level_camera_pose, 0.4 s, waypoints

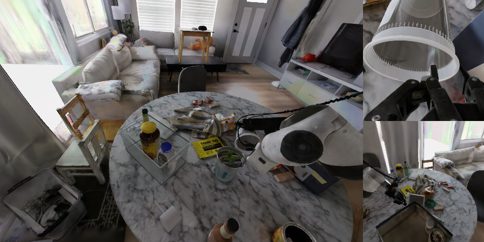R 365 452 404, 31 71 63, 95 -25 -19, 29. Camera 515, 3 62 78, 100 -5 0
R591613351531571563595475481029

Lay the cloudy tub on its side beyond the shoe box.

R587591342531571563595475481052
